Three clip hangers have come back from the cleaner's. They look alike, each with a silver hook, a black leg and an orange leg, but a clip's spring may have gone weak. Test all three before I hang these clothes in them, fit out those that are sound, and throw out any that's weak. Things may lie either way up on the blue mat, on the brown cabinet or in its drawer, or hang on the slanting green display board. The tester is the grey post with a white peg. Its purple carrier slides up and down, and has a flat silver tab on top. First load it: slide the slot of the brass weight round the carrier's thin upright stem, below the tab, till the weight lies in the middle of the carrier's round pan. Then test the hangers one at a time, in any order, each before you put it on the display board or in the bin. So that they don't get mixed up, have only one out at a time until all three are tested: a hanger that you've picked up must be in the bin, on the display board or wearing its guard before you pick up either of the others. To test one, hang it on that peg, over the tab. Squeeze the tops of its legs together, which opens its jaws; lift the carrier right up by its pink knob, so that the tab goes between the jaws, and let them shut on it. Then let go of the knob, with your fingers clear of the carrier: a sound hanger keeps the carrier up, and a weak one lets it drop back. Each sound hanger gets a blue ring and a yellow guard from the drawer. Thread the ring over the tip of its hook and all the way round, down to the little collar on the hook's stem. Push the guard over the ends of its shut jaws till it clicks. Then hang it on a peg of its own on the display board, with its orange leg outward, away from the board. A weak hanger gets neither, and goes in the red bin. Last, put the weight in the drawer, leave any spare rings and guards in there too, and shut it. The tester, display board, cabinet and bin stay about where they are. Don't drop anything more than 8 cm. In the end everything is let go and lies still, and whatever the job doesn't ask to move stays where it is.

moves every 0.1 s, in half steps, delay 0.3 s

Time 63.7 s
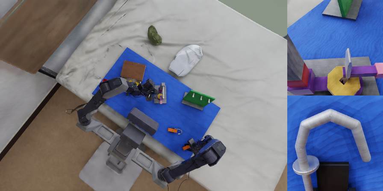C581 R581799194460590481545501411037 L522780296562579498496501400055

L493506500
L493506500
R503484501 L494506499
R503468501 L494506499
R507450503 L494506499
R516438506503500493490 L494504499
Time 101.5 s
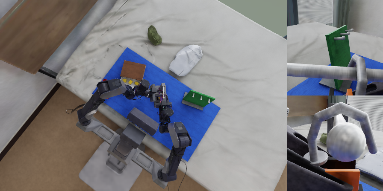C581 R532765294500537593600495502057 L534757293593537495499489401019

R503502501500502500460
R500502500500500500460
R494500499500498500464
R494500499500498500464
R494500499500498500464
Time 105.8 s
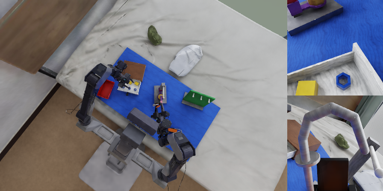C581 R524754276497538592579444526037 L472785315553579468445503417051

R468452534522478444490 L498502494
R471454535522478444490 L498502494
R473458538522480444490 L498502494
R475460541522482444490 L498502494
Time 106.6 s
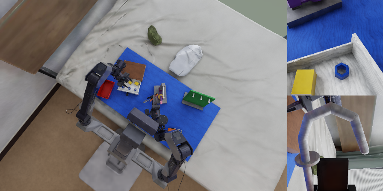C581 R514738288490518598498402518037 L470786316552579467445501416051

R493468556524492443490 L499502496
R498470557525494444490 L499502496
R501476548521496456490 L498502497
R506482540516498467490 L498502497
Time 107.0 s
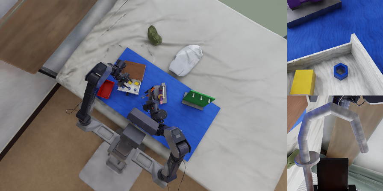C581 R509731298484508598455411500037 L470786316552579467445501416051

R508490522509500484490 L498502497
R510494510 L499502496
R508496504 L499502496
R508494504 L499502496
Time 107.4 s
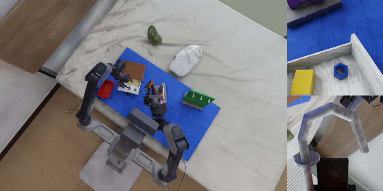C581 R508728306481501598431429488037 L470786316552579467445501416051

R508492504 L498502497
R509492503 L498502497
R509492503 L498502497
R509492503 L499502496
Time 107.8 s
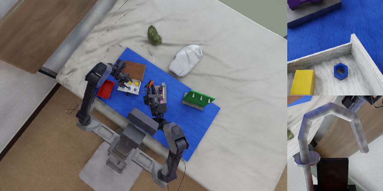C581 R508728306481501598430429488037 L470786316552579467445501416051

R509492503 L499502496
R509492503
R507494503
R504494502 L498502497
R501496502
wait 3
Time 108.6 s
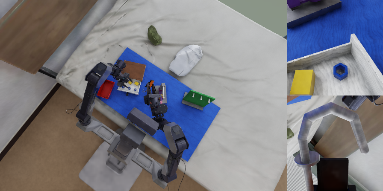C581 R508728306482501598430429488037 L470786316552579466445501417051

L517512486500500500481
L535524473500500500481
L541530464500500500489
L538530467
L528526474
L521524481
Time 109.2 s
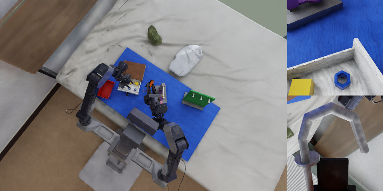C581 R508727307482500598430429487037 L474789314552578467445501416034

L514524485
L515526487
L509516489
L503508493
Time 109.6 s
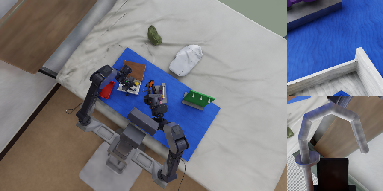C581 R508727307482500598430429487037 L480793310553578467445502416033

hold
hold
hold
L500500500498500501467
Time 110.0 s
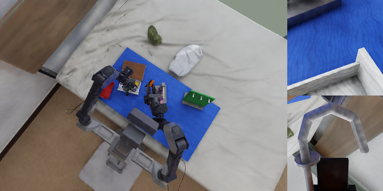C581 R508727307482500598430429487037 L481796308552578466445501417033

L500500500498500501467
L500502500500500500481
L500500500500500500481
L500500500500500500481
hold
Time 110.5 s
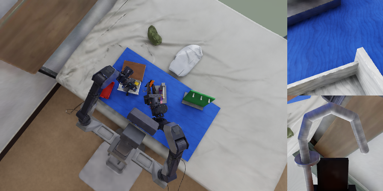C581 R508727307482500598430429487037 L481796308552578466445500417020

hold
L500486500
L498470501
L496450505
L498434511
L497434514
L499440513
L500464510
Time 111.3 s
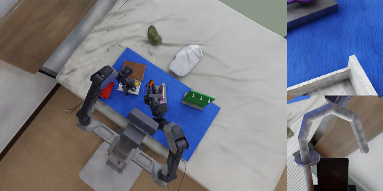C581 R508727307482500598430429487037 L480791307551579464445498417020

L501482509
L501494504
L499496503
L499496503
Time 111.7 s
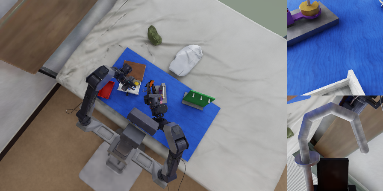C581 R508727307482500598430429487037 L480782308551578465445499417020

L501498504
L499498503
hold
L501498502
L501498502
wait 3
L508470497498492504490
L515444494496484508490
L527404493496476512490
L534380489495472513490
L537362487495468513490
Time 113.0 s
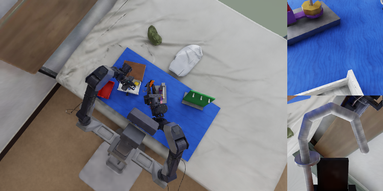C581 R508727307482500598430429487037 L479780308550579466449496414020

L535358488495464513490
L537358487494458512490
L537362487492452510490
L539380486493448507490
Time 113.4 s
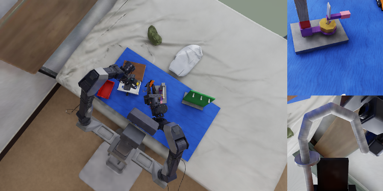C581 R508727307482500598430429487037 L484760306546584472472484405020

L539396486491446504490
L537418479490446500490
L535434481489448498490
L527452479491460497490
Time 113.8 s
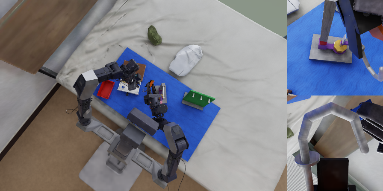C581 R508727307482500598430429487037 L490738304546587483506478403020

L521464485494470495490
L512482489497486495490
L507490495
L500494500
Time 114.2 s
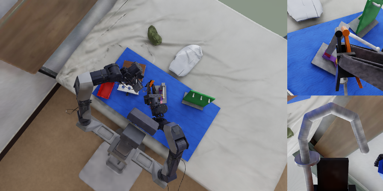C581 R508727307482500598430429487037 L497725301550587495543470415020

hold
hold
hold
hold
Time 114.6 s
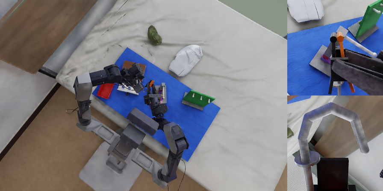C581 R508727307482500598430429487037 L498723300551586496546468417020

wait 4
L505518497
L509536492
L506544488499498503490
L504542488
L502530489
L498524489
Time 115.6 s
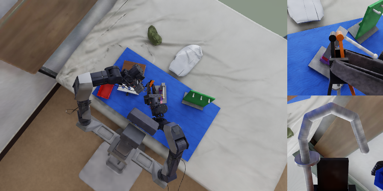C581 R508727307482500598430429487037 L499727300552585496546468417020

L497518492
L494516492
L494516492
L494516492
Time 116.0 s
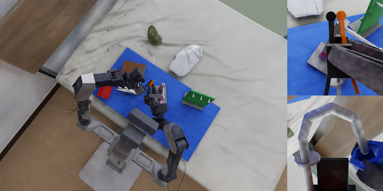C581 R508727307482500598430429487037 L499732298552586496547468417020

L497510495
L496506498
hold
hold
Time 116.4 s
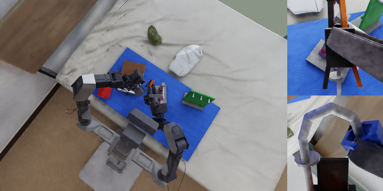C581 R508727307482500598430429487037 L499735296552586496547468417020

hold
hold
L500500500502500499514
L501500502502500499512
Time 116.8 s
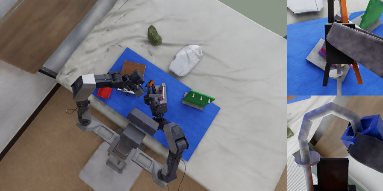C581 R508727307482500598430429487037 L498735296552586496547468417020

L500500500500500500510
hold
hold
hold
hold
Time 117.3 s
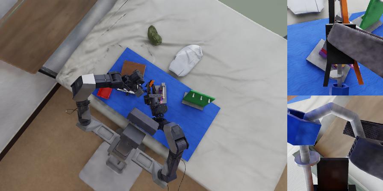C581 R508727307482500598430429487037 L498735296552585497547469417030

hold
L488480501
L477460501
L461464510506494498500
L450480520509488496500
R503500498497500517490 L438548526516480499500
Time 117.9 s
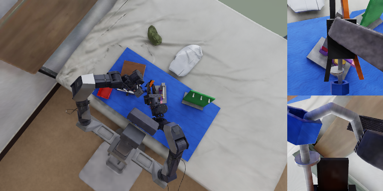C581 R508727307482500598430429487037 L497735296551586496547469417030

R505500497492500535490 L436600537523472499500
R507500495491498550490 L427634535524470503500
R508500494489496558490 L427638535522470504500
R513502494487498562490 L430636536522470504500
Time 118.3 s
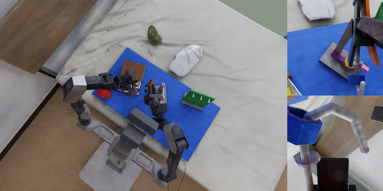C581 R508727307482500598437423489037 L489736300554584509554474420030

R513500494487498562490 L429638534523470506500
R511498495487498562490 L430642529522472507500
R513500494486498561490 L432640528518472509500
R513500494484498562490 L442620521514478510500
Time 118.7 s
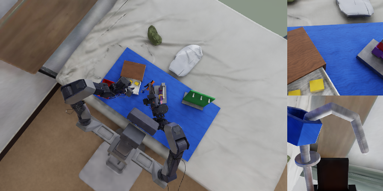C581 R509728306479500598477403495037 L477760308550579535570487430030

R513502494484498562490 L449604511508484509500
R513500494484496562490 L468562503503492508500
R513502494483496560490 L482532498497496507500
R513500494483498560490 L494508499
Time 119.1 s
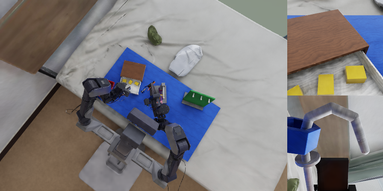C581 R510728305477501597523403506037 L467781315542573554581496442030

R513500494482498561490
R513500494482496561490
R514500493482496561490
R513500494480498560490
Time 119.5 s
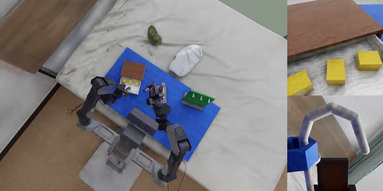C581 R511728304474501597564425518037 L465787314538574555583499444030

R513502494480498560490
R513500494480496560490
R513502494480496560490
R513500494480498560490
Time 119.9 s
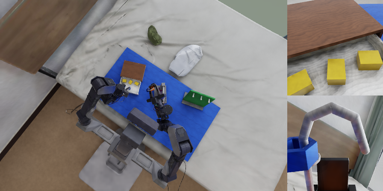C581 R512728303470502595589465528037 L464787314538574555583499444030

R513500494478498559490
R513500494478496559490
R514498493478496559490
R514500493478496559490
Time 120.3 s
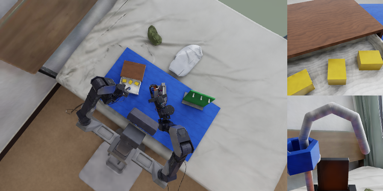C581 R513728302467502594594513533037 L464787315538574555583499444030

R513502494475496559490
R513502494475498559490
R513500494476498557490
R513500494476496557490
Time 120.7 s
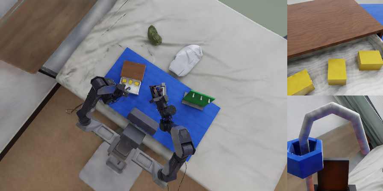C581 R514728301462502593576558530037 L464787315538574555583499444030

R513500494475496556490
R511502495480498545490
R509500496485498535490
R508502497491498516490
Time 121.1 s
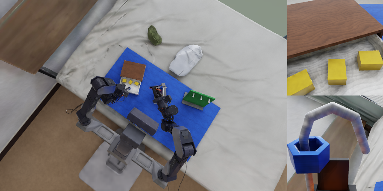C581 R515728300459501591542589518037 L464787315538574555583499444030

R508502497
R506500498
R506498498
R506500498
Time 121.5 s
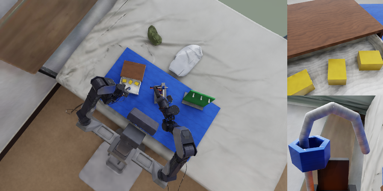C581 R515729300457501590523597510037 L464787315538574555583499444030

R506500498
R506498498
R506498498
R506498498
R504500499
R504500499
R504500499
R504500499
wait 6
L511510519501500502511
L522518539501500502511
L526522545502500499506
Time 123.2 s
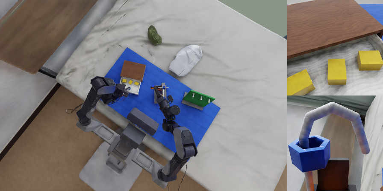C581 R516728300457501590523597510037 L464787315538574555583499444030

L522524539
L515526529
L513526523
L511526516
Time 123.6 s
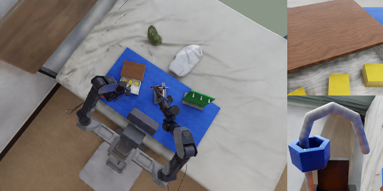C581 R516728300457501590523597510037 L468789321538574556583499445041

L510528515
L507518510
L502510503
L500504500
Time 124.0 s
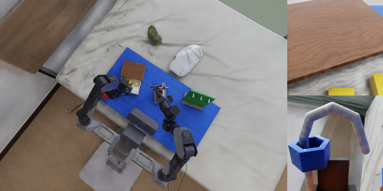C581 R516728300457501590523597510037 L470793325538574556584499445041

hold
hold
L502504499
L502504499
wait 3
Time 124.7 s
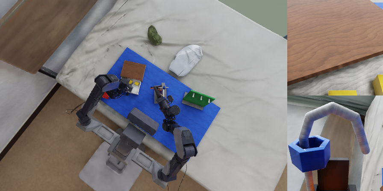C581 R516728300457501590523597510037 L471795326538574556583499445041

L502500499500500500460
L502500499500500500460
L500500500500500500473
L500500500500500500478
L500500500500500500478
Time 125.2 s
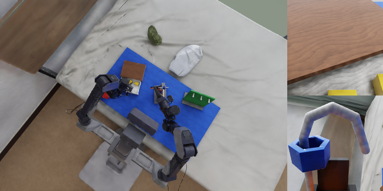C581 R516728300457501590523597510037 L471795326537574556583499445027

L500500500500500500478
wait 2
L502484499
L502470499
L498450494
L497436495
L498434494
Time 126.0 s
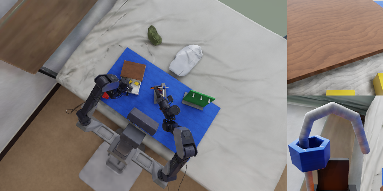C581 R516728300457501590523597510037 L471795326537575555583500445023

L497440492
L498462494
L501482497
L499496498
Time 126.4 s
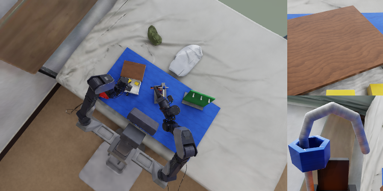C581 R516728300457501590523597510037 L470785326537575556583500445023

L498500497
L498500497
L498500497
L498500497
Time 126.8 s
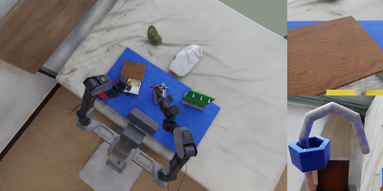C581 R516728300457501590523597510037 L470781326538574556583500445023

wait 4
L505488494493490486490
L512476489487482470490
L519460485479478456490
L522452482474474448490
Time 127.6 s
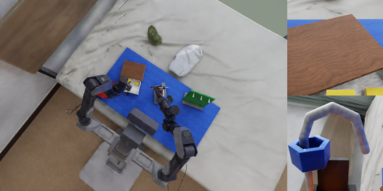C581 R516728300457501590523597510037 L470781325537574556584498446023

L522448482471472447490
L522448482469472448490
L524448481466476448490
L522448480465478449490
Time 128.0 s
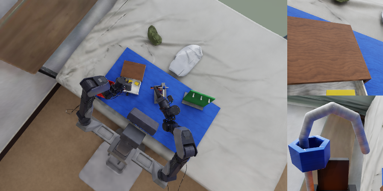C581 R516728300457501590523597510037 L473775321550570551586463466024

L521448481462478451490
L521448481460480452490
L524446481458482453490
L522448480457482455490
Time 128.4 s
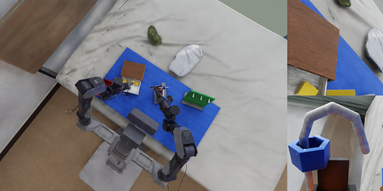C581 R516728300457501590523597510037 L478766317565562544570429496024

L522446480453486457490
L521448478452488458490
L521444481450488459490
L522444480450492459490
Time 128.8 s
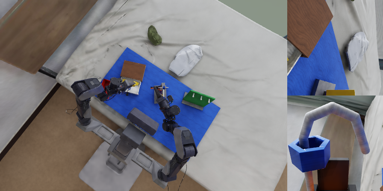C581 R516728300457501590523597510037 L482757312578551535541415531024

L524444479448494460490
L524446479446496464490
L524444479443500466490
L524442479444502468490
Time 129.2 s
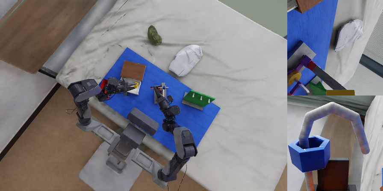C581 R516728300457501590523597510037 L486747308589538525514426566023

L524440481445504470490
L524442479446506471490
L520452486458506478490
L516462489470506484490
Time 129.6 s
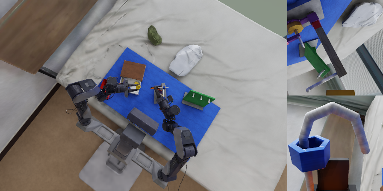C581 R516728300457501590523597510037 L490739303595527513501455589023

L509478496484504491490
L504486499
L502492503
L502494503
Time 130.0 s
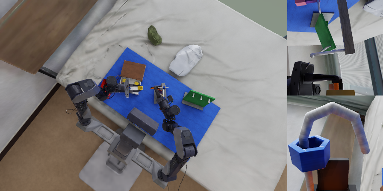C581 R516728300457501590523597510037 L494731299599515502500488599023

L502494503
L501494502
L501494502
L502494503
L501494502
L501494502
L501494502
L501494502
L501494502
L501496502
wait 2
